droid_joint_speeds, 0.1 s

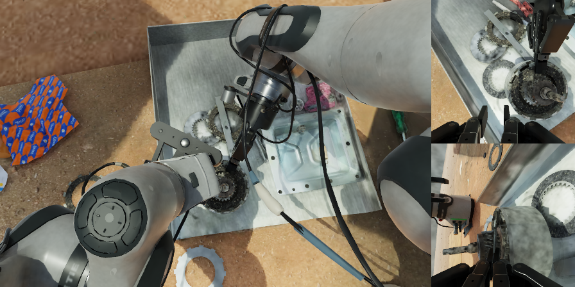R joints 34 35 -24 -111 55 88 -79, 396 -29 105, -64 58 -50, 49 -19 -85, 4. L joints -26 -18 -6 -166 0 170 8, 379 81 174, 34 -17 -93, -63 -77 -9, 25. Camera 203 54 784, 36 -8 -93, -23 -97 0

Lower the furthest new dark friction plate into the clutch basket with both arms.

[-0.03, -0.01, -0.01, 0.04, -0.02, -0.04, 0.02, 0.79, 0.05, -0.10, 0.00, 0.07, 0.05, -0.24, -0.02, 0.27]
